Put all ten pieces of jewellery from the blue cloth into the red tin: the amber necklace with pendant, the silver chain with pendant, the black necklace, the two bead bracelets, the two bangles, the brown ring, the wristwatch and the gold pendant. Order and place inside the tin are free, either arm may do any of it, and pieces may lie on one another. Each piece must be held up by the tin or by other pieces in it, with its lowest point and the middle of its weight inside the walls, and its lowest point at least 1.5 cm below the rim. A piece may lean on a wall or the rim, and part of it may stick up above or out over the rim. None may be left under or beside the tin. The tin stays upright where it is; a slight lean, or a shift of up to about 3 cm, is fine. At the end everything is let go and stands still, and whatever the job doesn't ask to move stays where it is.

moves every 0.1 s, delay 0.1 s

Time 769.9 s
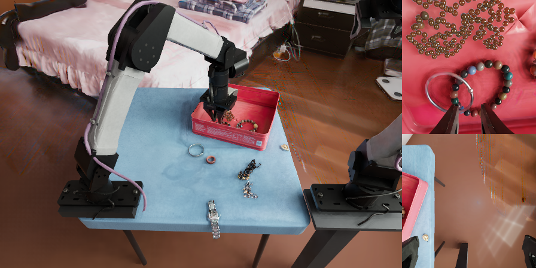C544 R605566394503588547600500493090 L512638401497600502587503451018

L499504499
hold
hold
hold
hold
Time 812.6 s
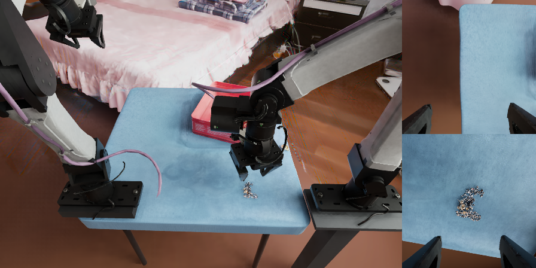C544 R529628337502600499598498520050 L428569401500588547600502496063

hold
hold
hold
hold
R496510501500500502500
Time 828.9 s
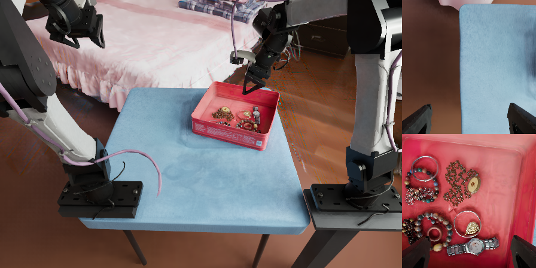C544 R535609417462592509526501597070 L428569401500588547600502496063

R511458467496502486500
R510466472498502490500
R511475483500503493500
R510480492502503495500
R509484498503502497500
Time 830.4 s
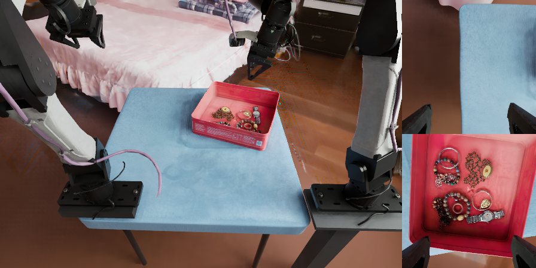C544 R537596407473596507528501596070 L428569401500588547600502496063

R499502501
R499502500
R499503500
R499503500
R500503500
R500503500
R500502500
R500502500
R500502500
R500502500
R499502500
R499502500
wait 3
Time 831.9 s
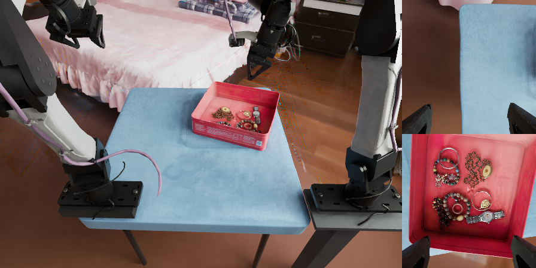C544 R537596408474596507528501596070 L428569401500588547600502496063

hold
hold
hold
hold
hold
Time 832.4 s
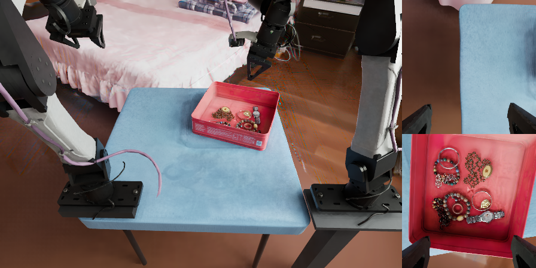C544 R537596407474596507528501596070 L428569401500588547600502496063

hold
hold
hold
hold
hold
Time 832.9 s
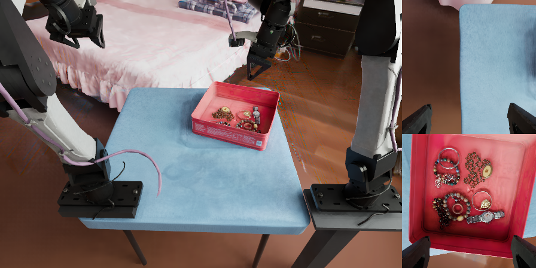C544 R537596407474596507528501596070 L428569401500588547600502496063

done
